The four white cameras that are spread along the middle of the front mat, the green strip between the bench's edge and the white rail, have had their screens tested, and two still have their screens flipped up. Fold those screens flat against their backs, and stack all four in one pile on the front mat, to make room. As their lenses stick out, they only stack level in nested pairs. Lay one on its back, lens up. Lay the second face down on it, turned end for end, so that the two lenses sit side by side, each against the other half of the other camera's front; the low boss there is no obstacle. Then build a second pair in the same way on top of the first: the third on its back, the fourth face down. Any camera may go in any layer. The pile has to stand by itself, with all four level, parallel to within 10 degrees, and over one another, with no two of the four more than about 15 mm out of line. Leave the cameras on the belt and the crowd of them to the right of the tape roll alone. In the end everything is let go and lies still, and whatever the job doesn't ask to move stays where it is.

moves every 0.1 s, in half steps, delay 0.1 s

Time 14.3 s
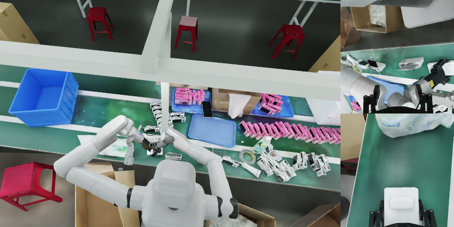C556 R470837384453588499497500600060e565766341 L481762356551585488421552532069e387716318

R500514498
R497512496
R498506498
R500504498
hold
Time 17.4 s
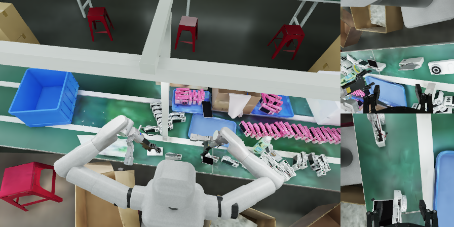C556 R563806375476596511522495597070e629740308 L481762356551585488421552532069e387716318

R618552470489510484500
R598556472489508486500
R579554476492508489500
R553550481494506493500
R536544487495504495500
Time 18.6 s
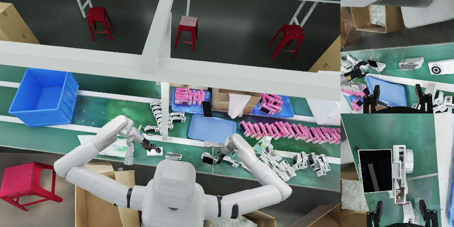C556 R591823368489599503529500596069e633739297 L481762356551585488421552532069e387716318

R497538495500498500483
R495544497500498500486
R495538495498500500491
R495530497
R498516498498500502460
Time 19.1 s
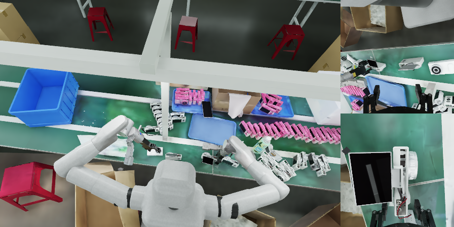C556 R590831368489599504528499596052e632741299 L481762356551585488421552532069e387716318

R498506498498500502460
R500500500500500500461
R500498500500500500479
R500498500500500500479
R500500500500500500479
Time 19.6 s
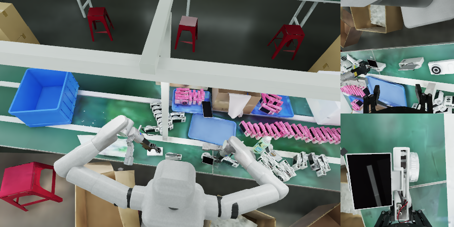C556 R590833368488599503528500596022e632742299 L481762356551585488421552532069e387716318

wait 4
R500478500
R500458500
R475440515503502505490 L500500502
R448432525502504512490 L503502504500498498500
R417436535504506520490 L514506520498496492500
R399444543505506524490 L525510534497494486500
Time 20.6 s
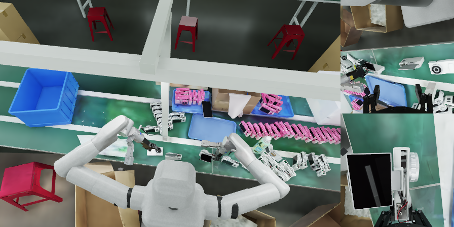C556 R582821369482598503531503595022e632741301 L482763357552584488421553531069e387717318

R387452545503506526490 L542518555496490478500
R379458547501506526490 L557522568494484473500
R375462546502506528490 L571522577494478469500
R372462544502506528490 L582518581495474464500
R380464543502508528490 L588512574497470466500
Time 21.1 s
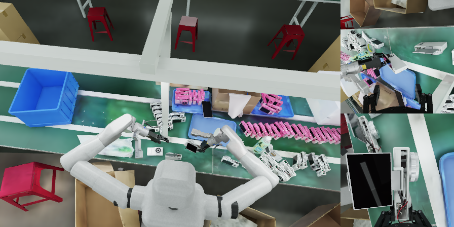C556 R553810380460591506536509593022e625746312 L497766374572569496433572520069e390720326

R384464540502506528490 L591506565500466467500
R402472532499506523490 L587504546503472475500
R415476525500504518490 L580508531502478481500
R452486516500502510490 L564508515502486487500e523524534
R482496504 L550514506501492494500e520526531
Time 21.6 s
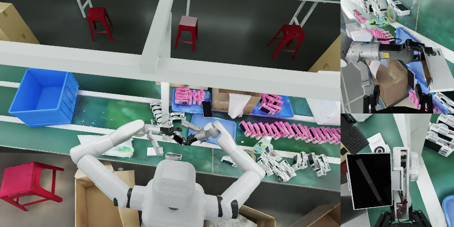C556 R529802388443582509538516591022e616754322 L518766389585549518449586506069e395724335

L529508500
L511504496
hold
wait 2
L488514490502494500500
L474528481506490499500
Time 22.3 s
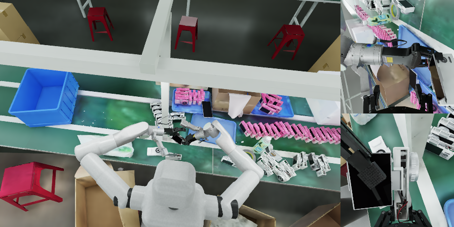C556 R528802389443581509538517591022e615755322 L522768390585547522451587505069e397728337

L467550476508482498500
L467564480512474498500
L481572488512472500500
L492572500512470500500
L504562507510474498500
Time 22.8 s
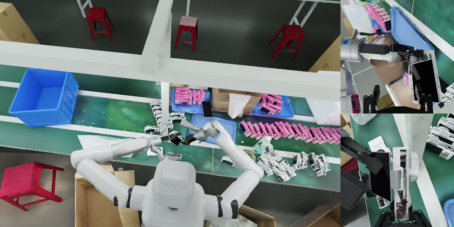C556 R528802389443581509538517591022e615755322 L516780389579541546451587506069e392733332

L512556508508480498500e524540530
L511546502506488501500e521536522
L505544493500494500500
L503542487500494500500
L504544479502492500500
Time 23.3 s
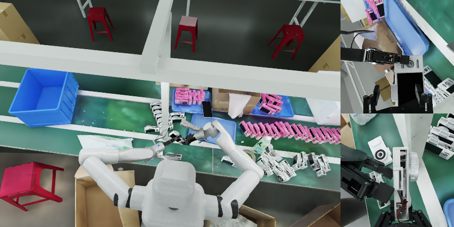C556 R528802389443581509538516591022e615755322 L517791391571537560451587505069e397741337

L513546473502492500500
L523544473502490502500
L518528480
L508514488
L498504500
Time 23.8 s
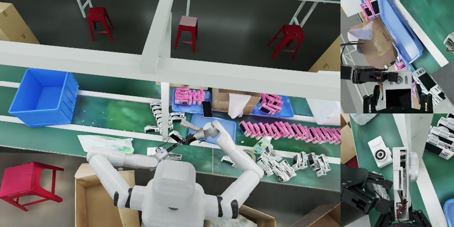C556 R528802389443581509538517591022e615755322 L521799386567535565451587504069e403747342

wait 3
L502502512500500498500
L507502523
L510502531
L514502528
L510500518
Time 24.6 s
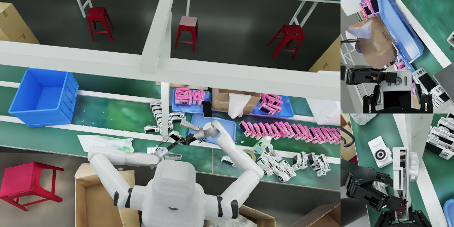C556 R528802389443581509538517591022e615755322 L522800391567535565451587503069e404747343

L506498507
L502498502500500498460
L502498502500500498460
L500500500500500500460
L500500500500500500460
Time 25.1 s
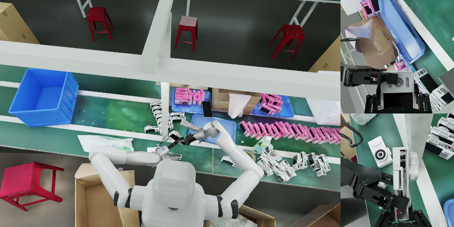C556 R528802389443581509538517591022e615755322 L523800392567534565452588504059e405748344

L500500500500500500460
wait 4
R500500500500500500517
R500498500500500500517
R508488498500500500540
R516480499500500500536
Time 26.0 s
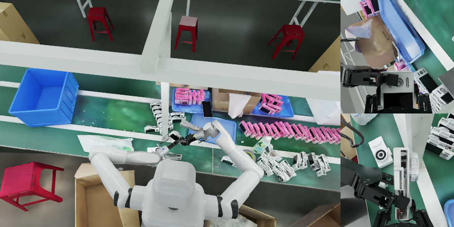C556 R527802389442581509538517591035e615755322 L523800392567535565452588503059e405748344

R536474499499502494524 L485504497492494502490
R552472496498502490508 L473510495484490503490
R576484491496500478500e529436492 L453514491474482503490
R595496485492500469500e527424492 L436518488466476503490
R613512483489500457500 L424522487455470501490
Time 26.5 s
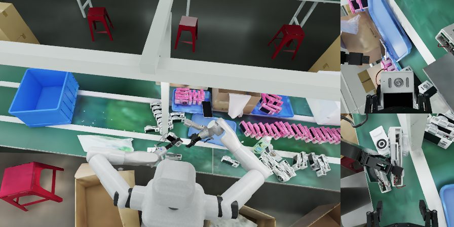C556 R539797385450587505538517591070e620746321 L515805391559547565450585484059e402747341

R623528483488500451500 L418524486449466500490
R624538479487498447500 L420522490449464498490
R626540478487498447500 L425522493448464496490
R624540477490496449500 L432522497448466494490e475504468
R622540477490496451500e488442511 L433524501445466493490e480508471
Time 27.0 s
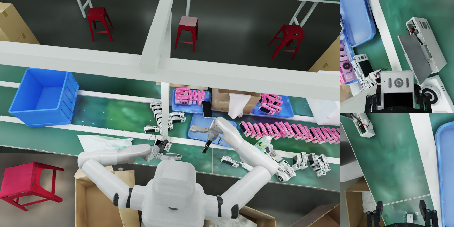C556 R569806378492599492542510590070e621730322 L495813386542577549463563432059e394744333

R619542474490496453500e486448513 L437526501445466491490
R622538479492496451500 L439526502445466491490
R604540479492496459500 L444526505447468490490
R588544480494496469500 L448524506449470490490
R564542485496498478500 L456520507458476492490
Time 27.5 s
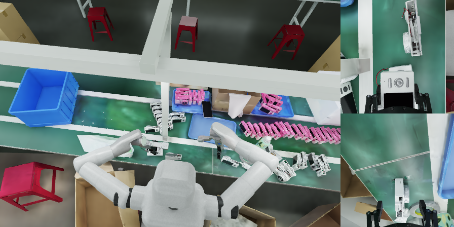C556 R597817372531594485540501592070e618722325 L481821384539591515491520402059e391745329

R544542485497500486500e490500512 L467518507464480493490
R523526491498500492500e490496510 L484510503481490496490
R514504499 L493504506
R503498504
hold
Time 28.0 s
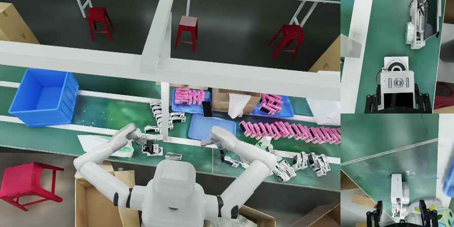C556 R605823370539591484539500592070e617722327 L475823385542591501503500400059e392746330

hold
R504500501
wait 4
R507512496 L508502500
R513522493 L515506501
R516534487498502500493 L522512500
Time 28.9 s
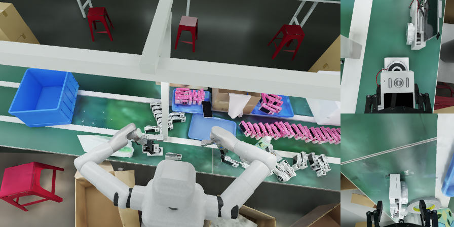C556 R605824370540590484539499592070e617722327 L475824385542591501502500400059e392746330

R518542488498502502494 L527516501
R514538489e502512500 L526518499
R512530489e500506502 L520518500
R507512496500500498460 L510516498
R502504498500500500460 L504516497
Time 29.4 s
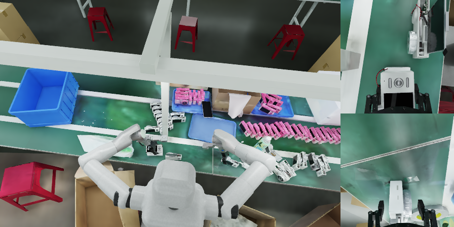C556 R610832368539591483540500592058e618726326 L482827385542591501502500400059e395749334

R500502498500500500460 L502514498
R500502498500500500464 L502510498
R500502498500500500464 L500506500
R500502498500500500464
hold
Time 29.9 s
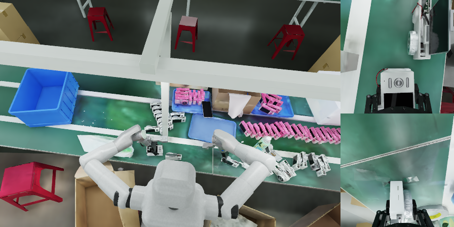C556 R610833368540590484540499592037e618726326 L482829385542591501502500400059e396749334

hold
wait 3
R500484498 L498500498500500500514
R500464498 L498500498500500500511
R486448509505488505490 L496492499500500500509
R473442516510478510490 L494482499
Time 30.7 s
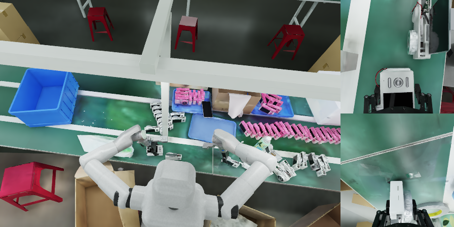C556 R609829367539591484538500592037e619724325 L482830385542591501502500400067e396749334

R455454517515466515490 L492462502
R447466519520460518490 L490448502
R432476518521454522490 L497436507506504499500
R429480521521448524490 L503434505510510498500
R426480519521446524490 L516438507513516495500
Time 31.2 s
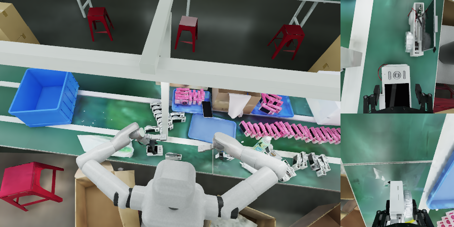C556 R595821372525596510504489599037e625719315 L480820385542591501500501400068e394746333

R430480518523448522490 L522444510517522494500
R430480518523448522490e527520452 L530450508521526494500
R429480514521448522490e523522454 L536456507523528493500
R429482512518448521490 L538460507522528496500
R431480512518448521490 L540460506522530496500
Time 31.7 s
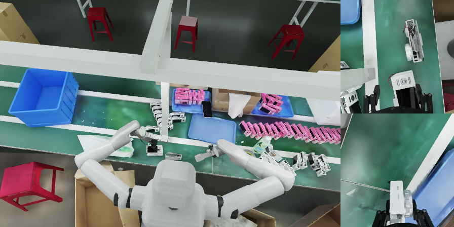C556 R576816377494594534460466585037e631721304 L487808386547588506479518404068e394743333

R431478514518446521490 L540458506523530493500e508504509
R435478511518446519490 L538458507523530493500e507504507
R437478513518448519490e503518495 L540460504521530494500
R435476513516448519490e499520506 L540462504521530494500
R435476513516448519490 L538460507523528493500
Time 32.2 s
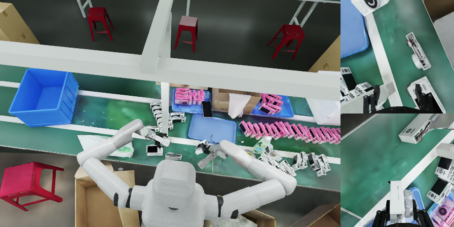C556 R558811380461584537434446552037e632723301 L495800388553585509458535416068e396742336

R433476512516446519490 L537460509523528493500
R433474512516444519490 L538460507522528496500
R431472514516444519490 L538464509522526496500
R431470514514446520490 L538478509517522494500
R431470512514446520490e462532565 L537490509513518495500
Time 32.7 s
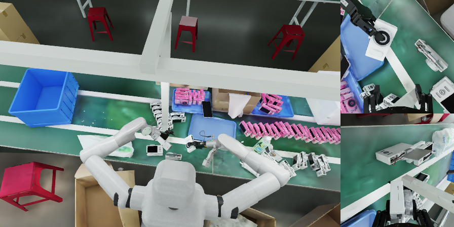C556 R538803382429568518432427502037e627726312 L506791389560579511440553440068e399741339

R433470512514446520490e456538566 L532504506508512498500
R433472510510450520490 L527514503504506499500
R442478508509458516490 L515510501
R449478508509464514490 L504504499
R471488506504482507490
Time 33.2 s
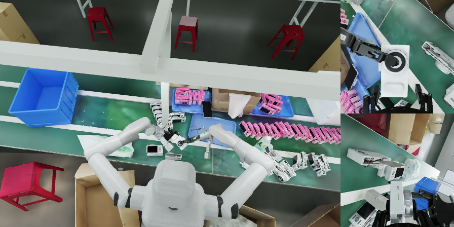C556 R523796383417554489452419466037e617732327 L512792390562578511437557448068e403742343

R485494507
R496498503
R498496502
R498496502
R498496502
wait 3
L505510505
L510522508
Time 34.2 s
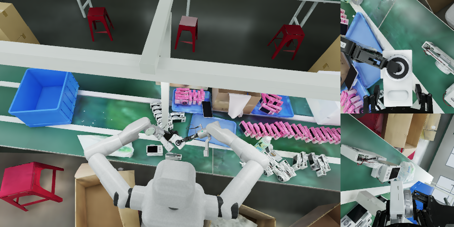C556 R521795384416552486455418463037e614733330 L512792390562578511437557448068e403742343

L514530509
L514530509
L509518504
L504508499
L500502500500502500460
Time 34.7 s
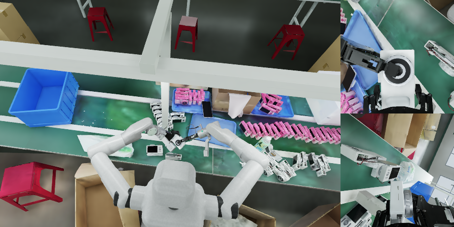C556 R521795384416552486455418463037e614733330 L515797393562578511437558448068e405745345

L500502500500502500460
L500502500500500500460
L500502500500500500460
L500502500500500500460
hold
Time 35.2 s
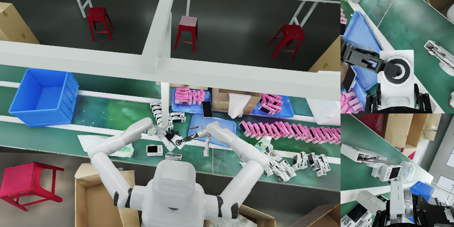C556 R521795384416553486455419463037e614733330 L515797393562578511437558448059e405745345

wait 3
R500500498500498500516
R500498500500498500516
R511492502500500500531
R524492505500502498521
R536488507498504498512e507474493 L487498498496492501490
R542486508494506499500e509470492 L474500495490486502490
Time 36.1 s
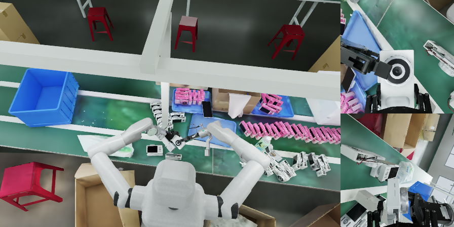C556 R523793384416552485456418464068e614732330 L514798393562578511437557447059e405745344

R544494507485514495500 L453504489482476504490
R541500502476520495500 L436510485476466505490
R529520494466526495500 L414518481471456508490
R518534488458532494500 L402524479466452511490
R511544482453532491500e496474501 L396534480464450515490
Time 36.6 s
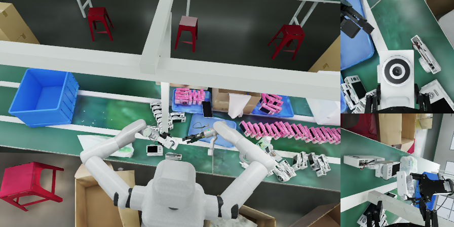C556 R530792384414550489451413492069e617728327 L498802389554584511455540420059e398744337

R509546482451532492500e493468506 L396540482465448517490
R509546482453532489500 L400548481467452517490e477508466
R506546480451534492500 L403554483469454517490e482510473
R506546478451534492500 L418552488473460516490
R505548476451534490500e512514489 L431546492477468515490
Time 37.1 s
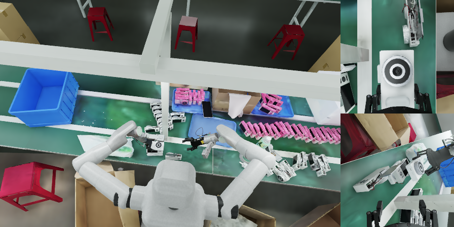C556 R530802381413549495454424547069e615722328 L473813385537593504492507401059e391744329

R503546477451534492500e521530482 L464526495487482509490
R502542479451536498500 L487508498496494503490
R503548477450536494500
R505550476449534492500e518534480
R501546475450532494500e523546475
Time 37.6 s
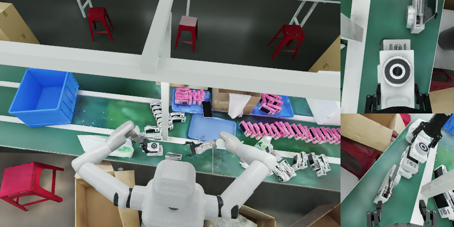C556 R531813377416554500474459587069e617725326 L466818385531595501503500400059e391744329

R502544479451538498500
R500548478458532496500
R496548480464524495500
R493544485475516497500e502534498 Le500488502
R491542487485508497500e500538498 Le500486502
